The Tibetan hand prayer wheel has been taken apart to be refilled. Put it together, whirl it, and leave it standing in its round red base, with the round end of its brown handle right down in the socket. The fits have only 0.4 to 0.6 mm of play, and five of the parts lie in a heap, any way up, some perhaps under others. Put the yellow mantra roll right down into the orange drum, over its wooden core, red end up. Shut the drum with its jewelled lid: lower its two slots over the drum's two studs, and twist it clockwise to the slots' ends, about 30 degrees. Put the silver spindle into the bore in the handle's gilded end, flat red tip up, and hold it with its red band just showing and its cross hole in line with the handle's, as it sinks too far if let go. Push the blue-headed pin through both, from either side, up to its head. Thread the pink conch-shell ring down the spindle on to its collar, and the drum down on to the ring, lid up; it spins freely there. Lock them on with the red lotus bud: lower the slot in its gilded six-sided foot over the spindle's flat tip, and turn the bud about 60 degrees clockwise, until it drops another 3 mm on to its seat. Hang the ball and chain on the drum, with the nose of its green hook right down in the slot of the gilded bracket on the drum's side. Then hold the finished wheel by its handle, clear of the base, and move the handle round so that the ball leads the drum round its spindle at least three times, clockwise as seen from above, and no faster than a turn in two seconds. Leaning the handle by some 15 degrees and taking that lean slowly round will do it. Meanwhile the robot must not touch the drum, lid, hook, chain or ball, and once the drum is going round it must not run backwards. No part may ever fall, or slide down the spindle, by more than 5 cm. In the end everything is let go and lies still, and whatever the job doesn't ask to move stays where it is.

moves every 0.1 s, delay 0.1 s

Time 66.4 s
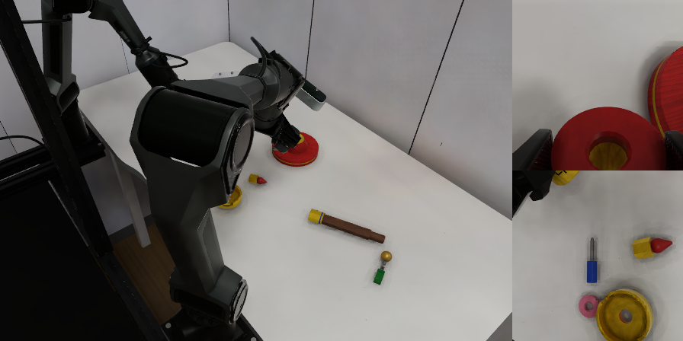C543 R503624415485582555578544456100 L496655463563565544576462447049

R498512538501493510500 L480483519517495501500
R498512537502493510500 L480483519517496501500
R499514537503493509500 L479482519517496501500
R499515537503494509500 L478481518517496502500
R499515535503494509500 L479481517517496502500
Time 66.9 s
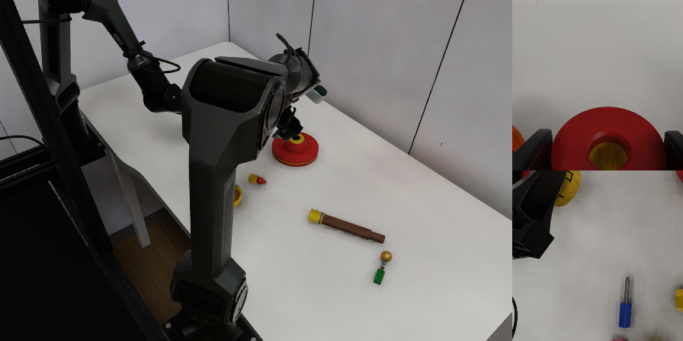C543 R504630432470578556575555464100 L488651471557555561580478445049

R499514531504495508500 L480481515516496502500
R499512525504496507500 L482482513514497501500
R499510519503496506500 L485484510512497501500
R498507515502497505500 L487485508509498500500
R498503510502497504500 L491487505507498500500
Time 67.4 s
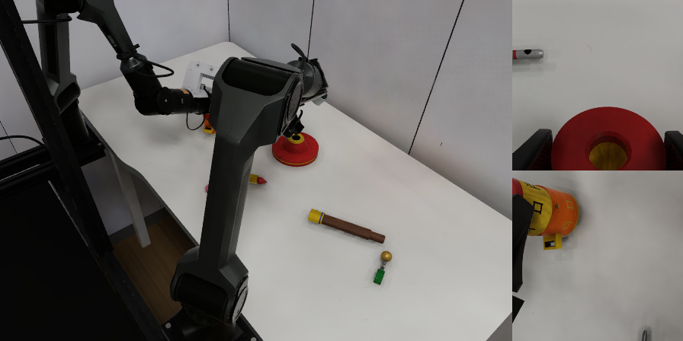C543 R505637444462572557572563469100 L480647476551546573584492446049

R497500504501498503500 L492490505507499500500
R497498500 L492492505507499500500
R497497498 L491493505507499500500
R497497498 L493494503506499500500
R497497498 L496498501504499500500
